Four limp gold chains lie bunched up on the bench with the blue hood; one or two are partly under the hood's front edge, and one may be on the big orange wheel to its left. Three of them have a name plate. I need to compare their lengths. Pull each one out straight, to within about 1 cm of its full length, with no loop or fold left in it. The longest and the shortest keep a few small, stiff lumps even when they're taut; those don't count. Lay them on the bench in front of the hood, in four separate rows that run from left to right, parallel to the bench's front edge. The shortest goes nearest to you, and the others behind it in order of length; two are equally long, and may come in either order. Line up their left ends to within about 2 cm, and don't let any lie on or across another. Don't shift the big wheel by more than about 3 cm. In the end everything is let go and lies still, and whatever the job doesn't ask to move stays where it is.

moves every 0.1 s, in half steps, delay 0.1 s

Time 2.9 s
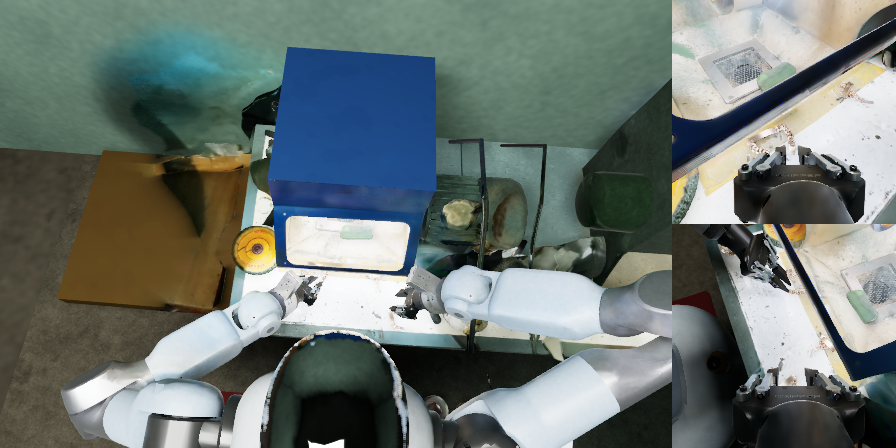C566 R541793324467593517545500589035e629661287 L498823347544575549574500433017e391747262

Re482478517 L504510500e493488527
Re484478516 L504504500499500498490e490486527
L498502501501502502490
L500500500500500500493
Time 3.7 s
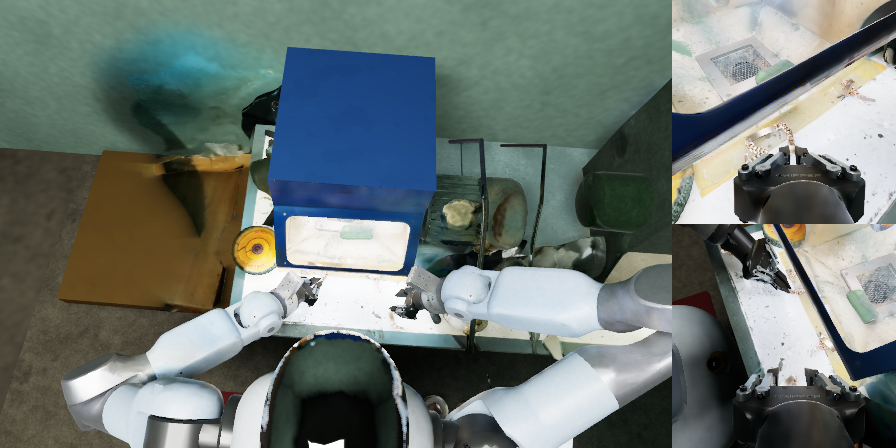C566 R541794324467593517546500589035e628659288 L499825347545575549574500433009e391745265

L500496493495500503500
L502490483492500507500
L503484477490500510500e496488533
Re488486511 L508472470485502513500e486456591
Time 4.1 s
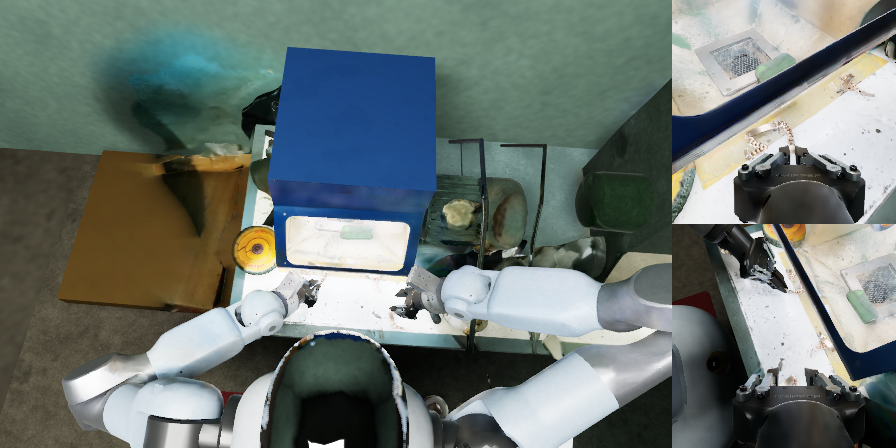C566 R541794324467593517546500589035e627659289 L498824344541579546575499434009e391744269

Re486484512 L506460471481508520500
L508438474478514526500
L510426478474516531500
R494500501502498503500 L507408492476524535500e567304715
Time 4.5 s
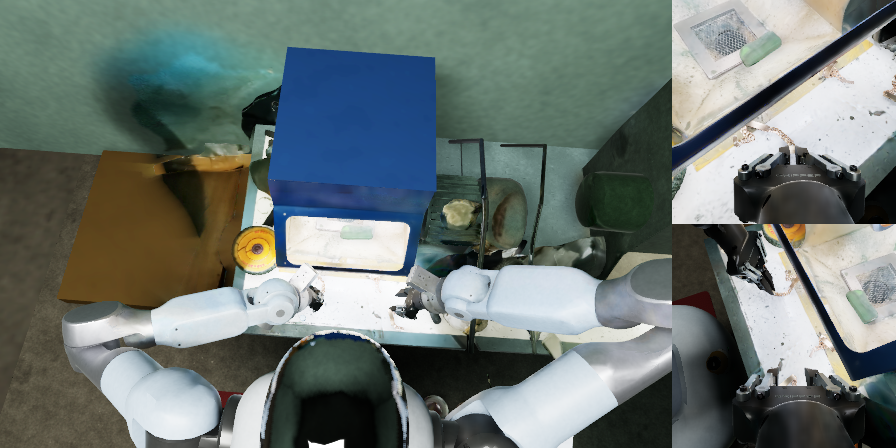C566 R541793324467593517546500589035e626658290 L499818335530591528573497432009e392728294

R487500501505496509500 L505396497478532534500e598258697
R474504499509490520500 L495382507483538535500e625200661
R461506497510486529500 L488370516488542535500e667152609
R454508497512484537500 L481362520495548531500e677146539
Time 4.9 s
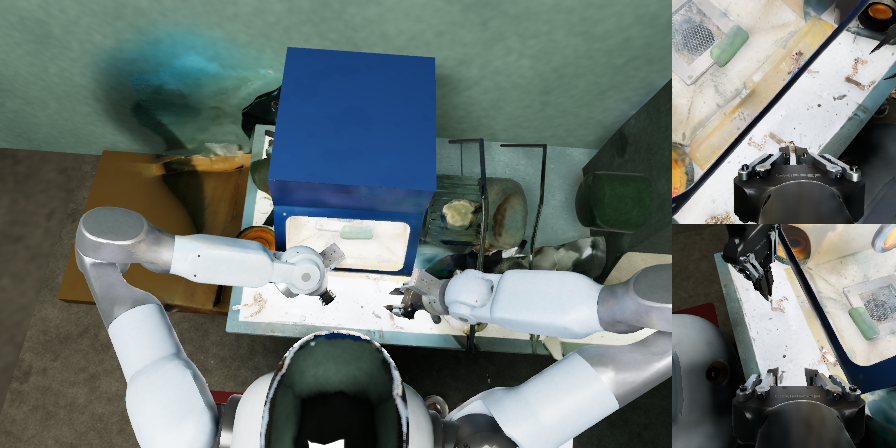C566 R536793325456587520540499592035e628660288 L503801329518598506558494419009e408689325

R447508501515482542500 L476358526501552525500e673168467
R451512499512482544500 L473362520507554517500e627234420
R448512502510480545500 L476372514509552508500e567314401
R449512504509480543500 L486396492505544504500
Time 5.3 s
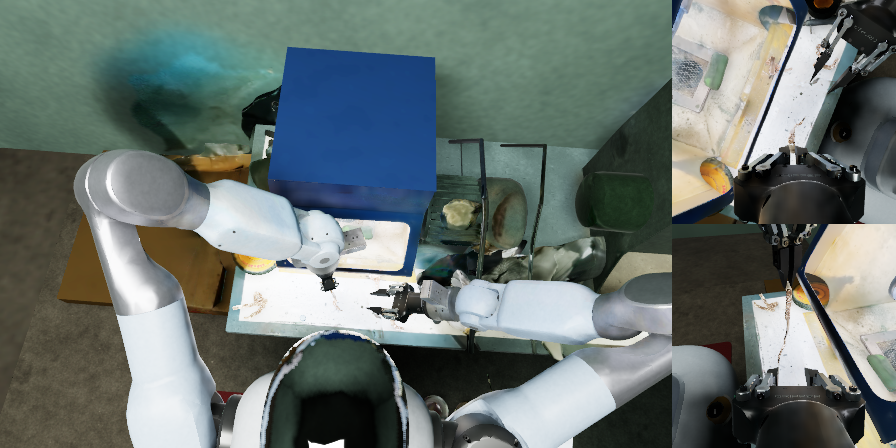C566 R523792325425563520526500597035e630673290 L500772329507600499521498402009e435634321

R449514504509480543500 L494412490504538502500
R454512504507482540500e480590533 L501432486500530500500e506438439
R461514504504484535500e479590524 L501444490502524499500e515444443
R471510505502490524500 L497464495503516501500
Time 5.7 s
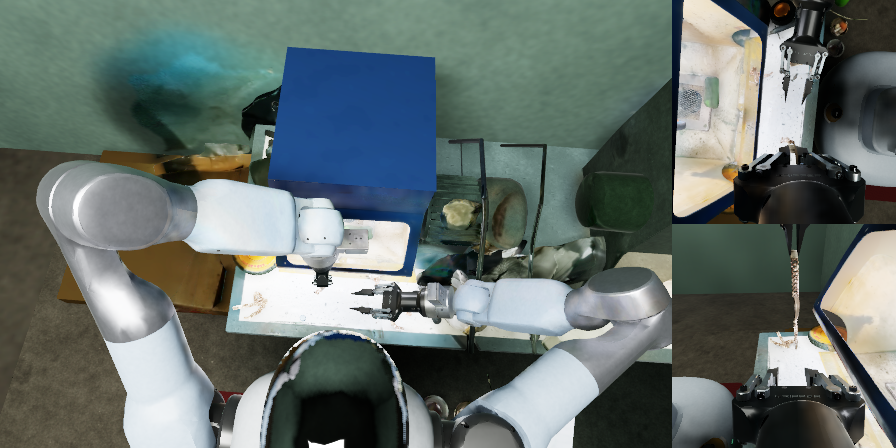C566 R515793324409540512513501599035e627686296 L500759327507600499500499400009e436620310

R481508507502494515500 L497478495501510502500
R490502503501496509500 L498490497501506502500e522480478
R496502500e499512498 L500496500e522482483
Re504506495 L496500500
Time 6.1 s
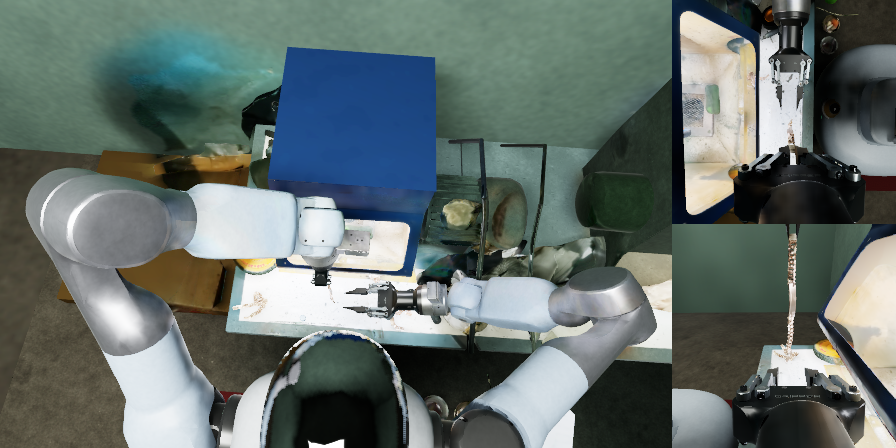C566 R512794325405531508509501600035e624695298 L500755326506600499493500400009e438615304

hold
R496498498
hold
hold
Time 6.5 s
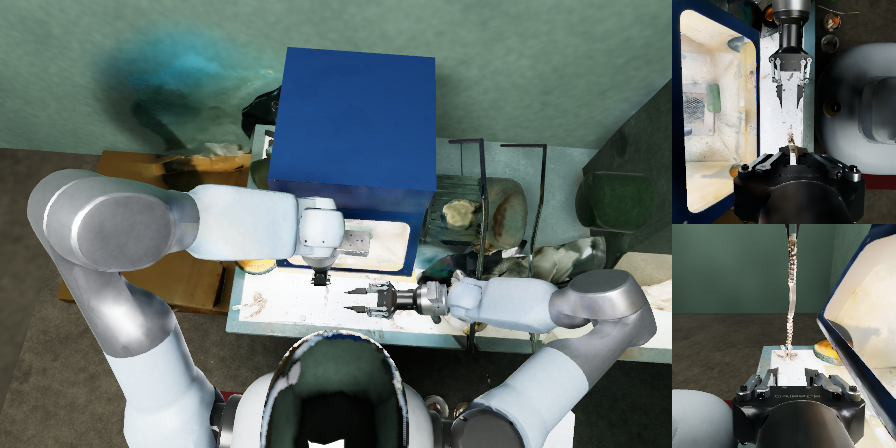C566 R512794325405531508509501600035e625695297 L499755326506600500493500400009e439614303

hold
hold
hold
hold
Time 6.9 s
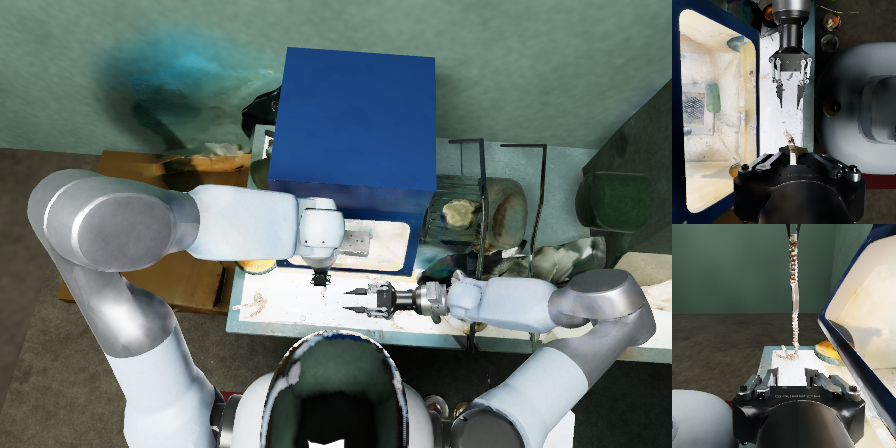C566 R511794325405531508509501600035e624695298 L499755326506600500493500400009e440614303

hold
hold
hold
hold
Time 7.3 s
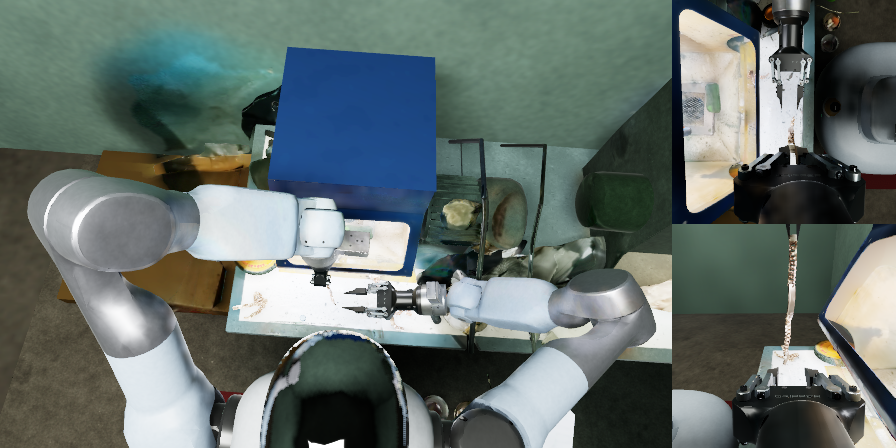C566 R511794325405531508509501600035e624695298 L499755326506600500493500400009e440614303

hold
hold
hold
hold
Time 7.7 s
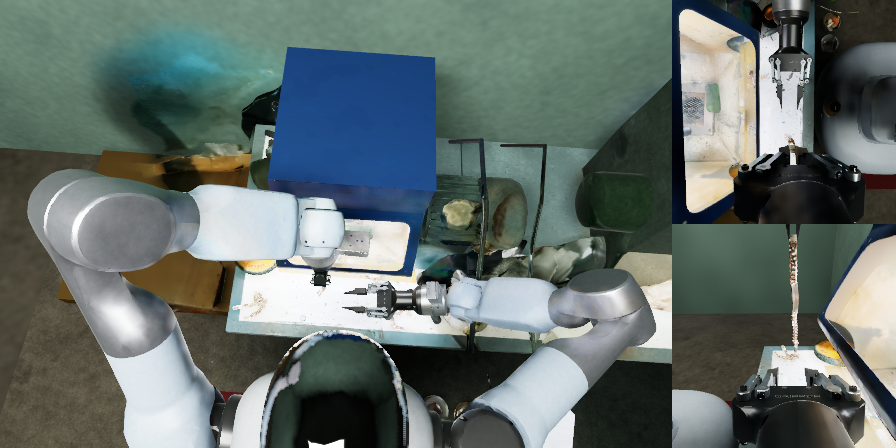C566 R511794325405531508509501600035e624695298 L499755326506600500493500400009e440614303

hold
hold
hold
hold
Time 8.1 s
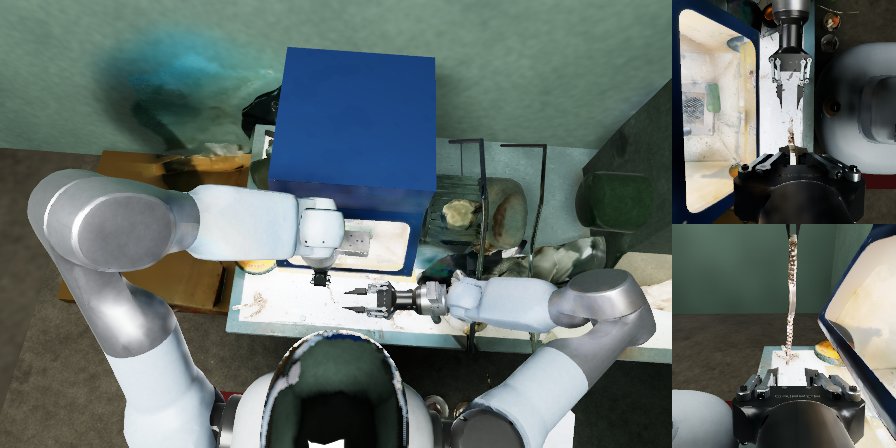C566 R511794325405531508509501600035e624695298 L499755326506600500493500400009e440614303

hold
hold
hold
hold
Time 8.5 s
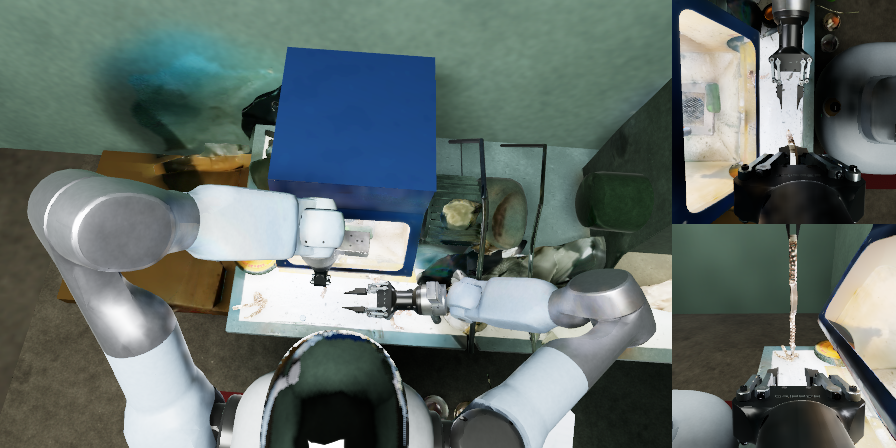C566 R511794325405531508509501600035e624695298 L499755326506600500493500400009e440614303

hold
hold
hold
hold
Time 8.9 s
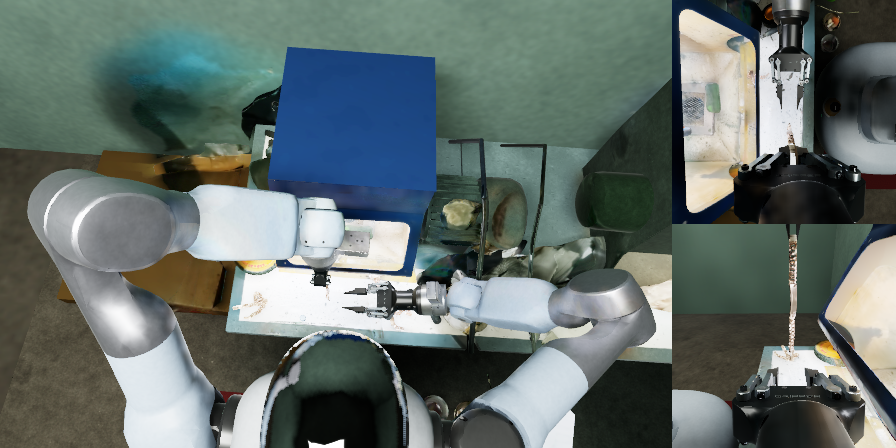C566 R511794325405531508509501600035e624695298 L499755326506600500493500400009e440614303

hold
hold
hold
hold
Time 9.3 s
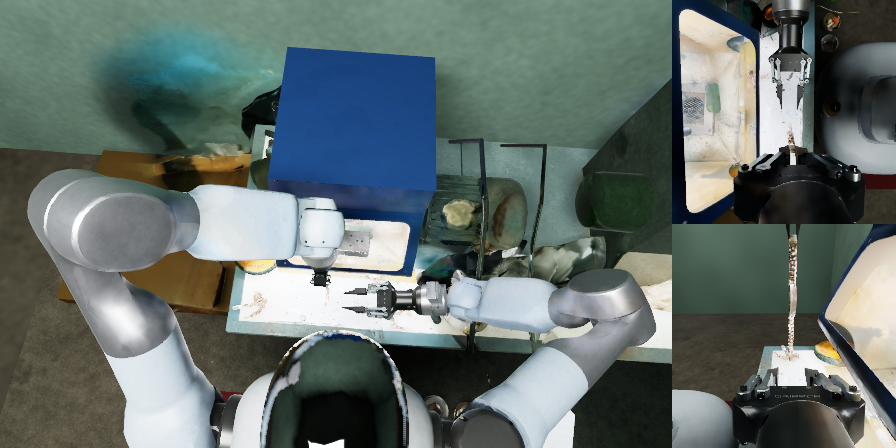C566 R511794325405531508509501600035e624695298 L499755326506600500493500400009e440614303

hold
hold
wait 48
R489500502
R480502502
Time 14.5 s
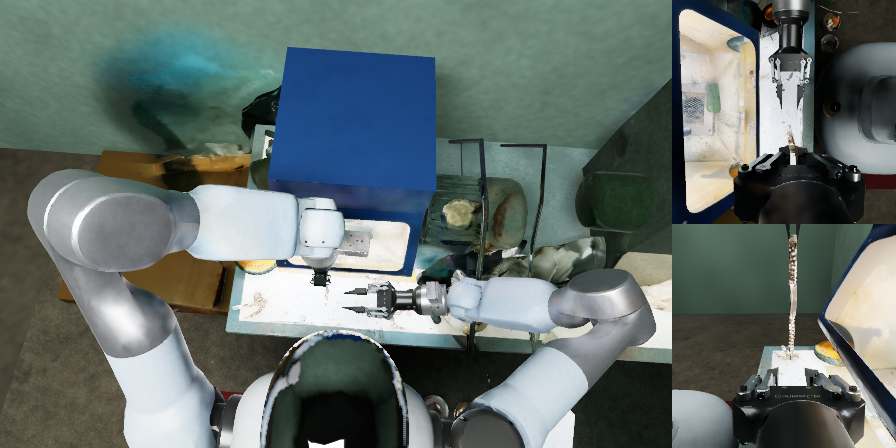C566 R511794325405531508509501600035e624696298 L499755326506600500493500400009e440614303

R458502503500500500495
R443502501500500500495
R448498498500500500494e485518513
R463500496e491514508
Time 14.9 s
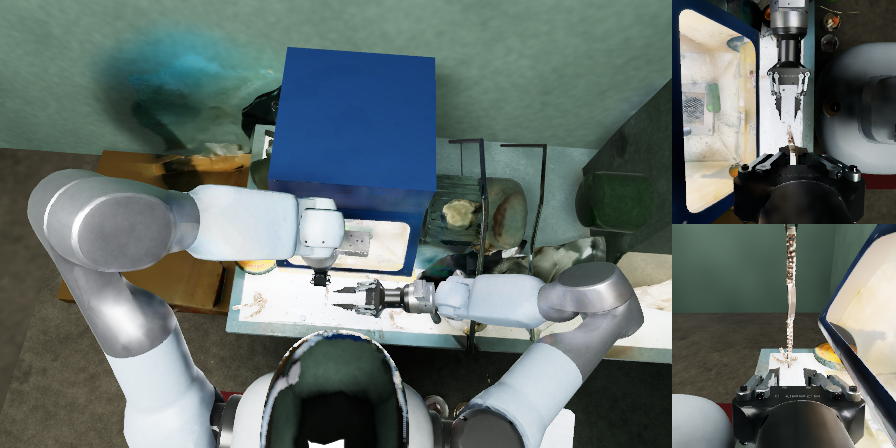C566 R503795326405532509509501600031e621697301 L499755326506600500493500400009e440614303

R482500497498500501476
R491498496499498503477
R499498498501500502484
hold
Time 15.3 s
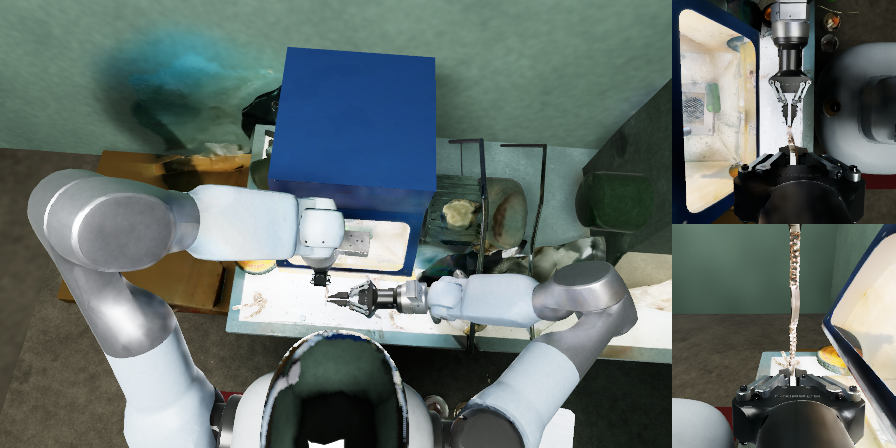C566 R500795326405531508509501600005e620699302 L499755326506600500493500400009e440614303

hold
hold
hold
R499500498500500500507
hold
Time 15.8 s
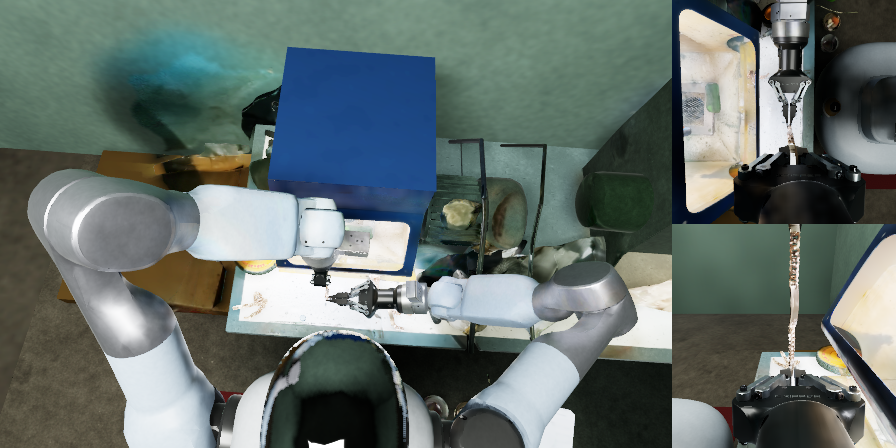C566 R500795326405531508509501600005e620699302 L499755326506600500493500400009e440614303

hold
hold
R503504498499500494500 L495506499498500497500
R508510498498500489500 L490512499499500494500
R516518495499500478500 L476528498500498488500e476504498
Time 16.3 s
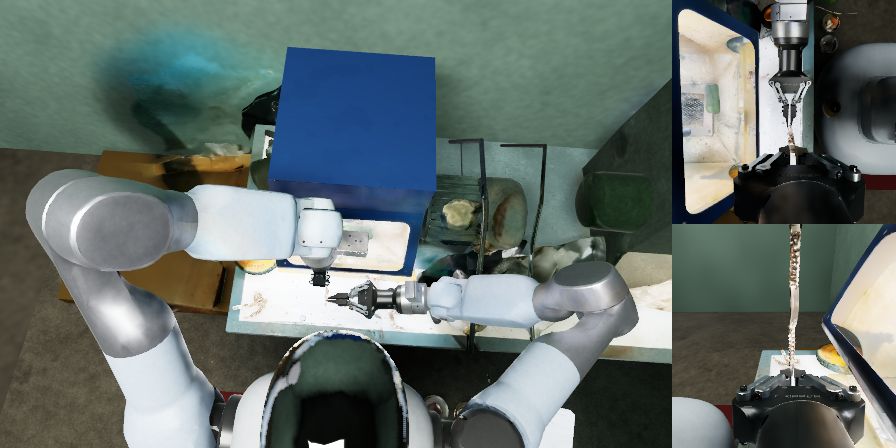C566 R500796326406534508509501600005e620697302 L499756326508600499493500400009e437615304

R523526491497500467500 L465540495500500484500e462510501
R527528487497498458500 L447556492497500479500
R529530486496498454500 L446568490495498475500
R529530486498498448500 L440584484494496473500
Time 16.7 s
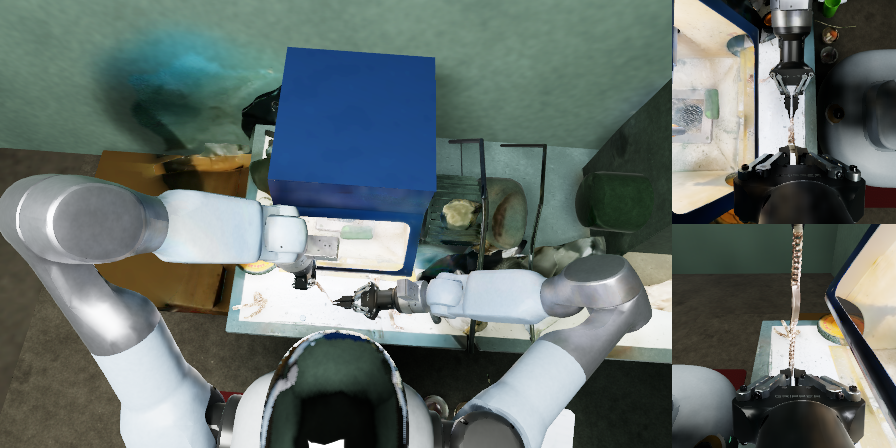C566 R505802325418557508510501600005e620689303 L492764327521598500492501400009e428619305

R527526482496498445500e461438541 L440594484495498471500
R521522481495498443500 L442608480492496470500
R518520483496498442500 L444616484492496470500e405620532
R510518485496498445500 L451620487495496471500e412630528
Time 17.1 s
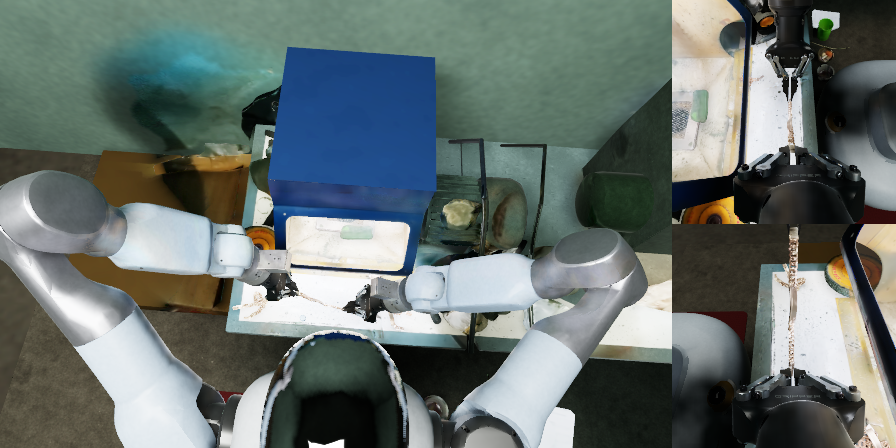C566 R512810322448585505511500599005e611679312 L483783324542591497491501400009e410636311

R504518486497496446500 L457622490496494472500
R499520491498496453500 L465616488495496475500
R494522494498498457500 L467614491495498480500
R497528499499500466500e373488548 L476600495495498484500
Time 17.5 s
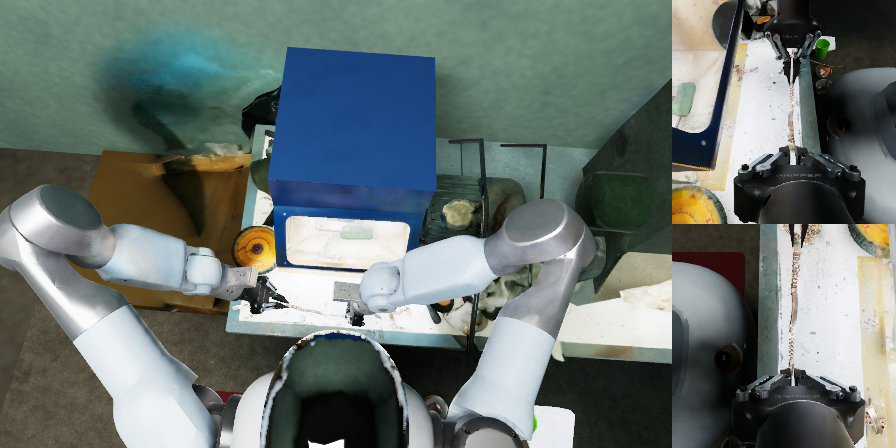C566 R514815318488599502509499600005e589676325 L476807322561579495492500400009e397662317

R491530501498500473500e374482538 L482590497497498488500e481600507
R507530512502500483500 L488568500500498493500e487574501
R504532511502500492500 L491552501
R509528504e465502507 L497530502
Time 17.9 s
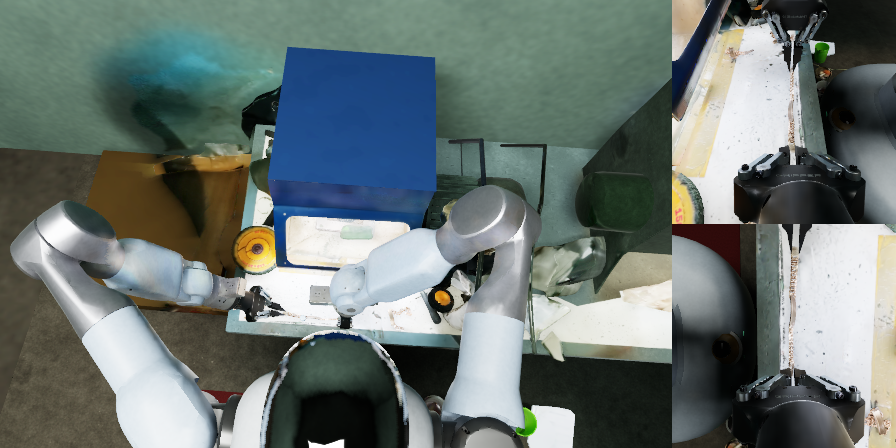C566 R512820318499600501509499600005e573676330 L473820321566575495493500400009e395677319

R504520502e466492506 L496520500
R507508508 L498510501
R504502507 L501504502
hold
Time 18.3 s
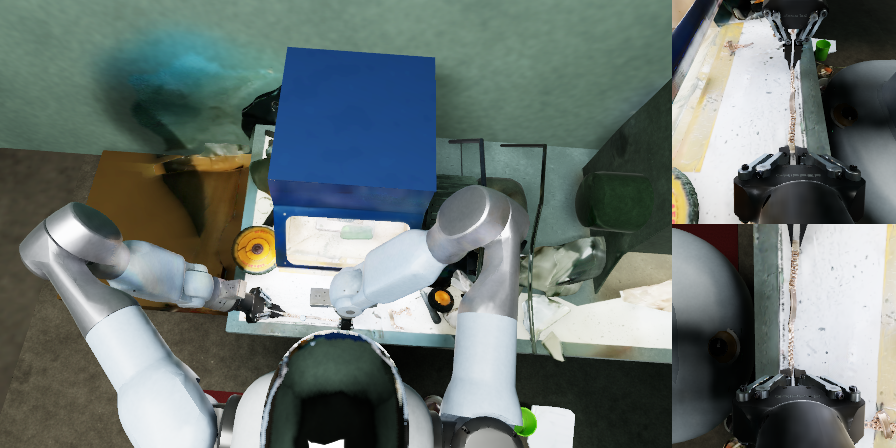C566 R513824318500600501508499600005e569676331 L473824321566575495493500400009e396680320

R500500504
R500500504
hold
hold
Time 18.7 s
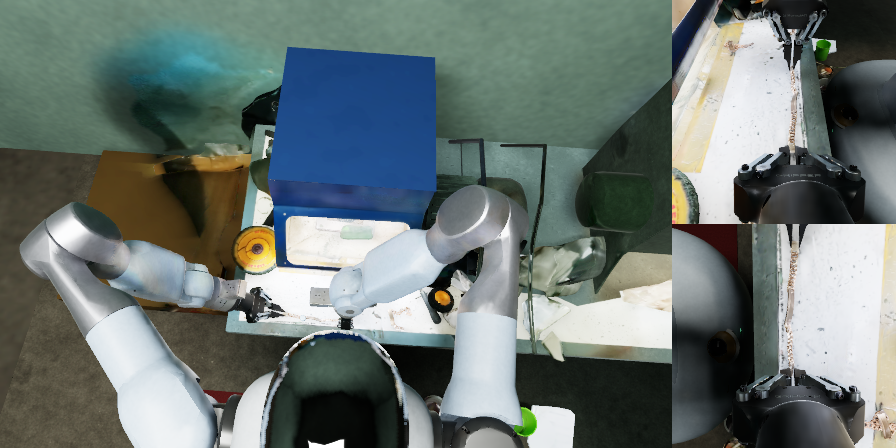C566 R513824318500600501509499600005e569676331 L473824322566575495493500400009e396680320

hold
hold
hold
hold
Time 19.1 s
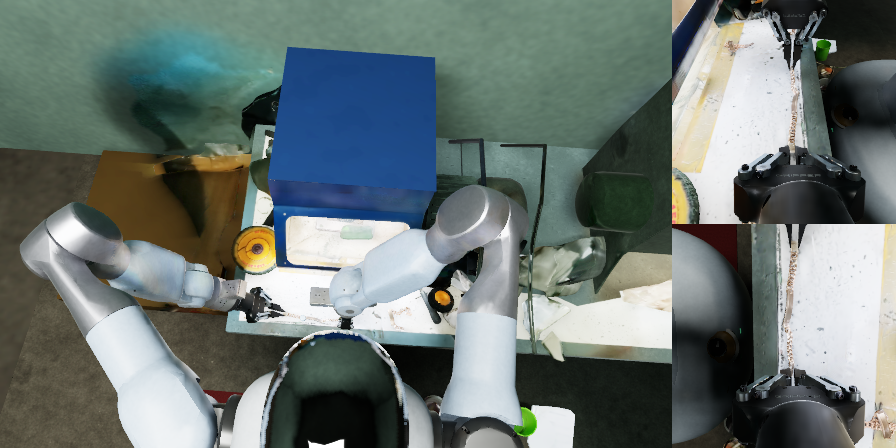C566 R513824318501600501509498600005e568676331 L473824322566575495493500400009e396680320

hold
hold
hold
hold
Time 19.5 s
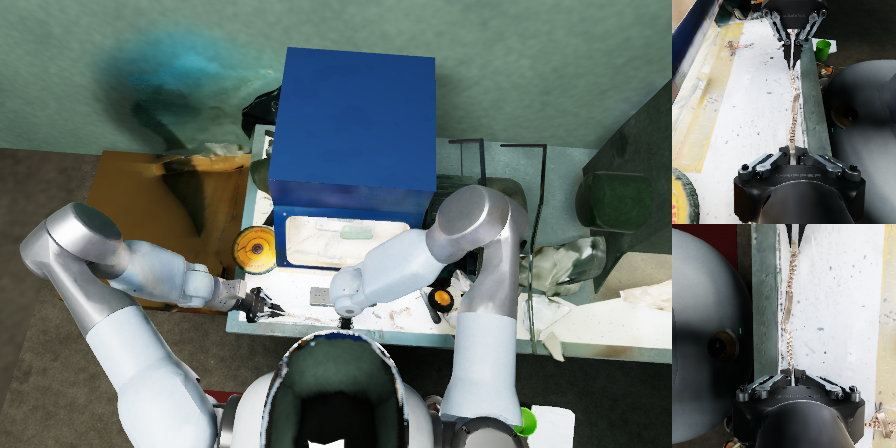C566 R513824318501600501509498600005e569676331 L473824322566575495493500400009e396680320

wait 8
R504500500
R509500499
R508500498
R505500497
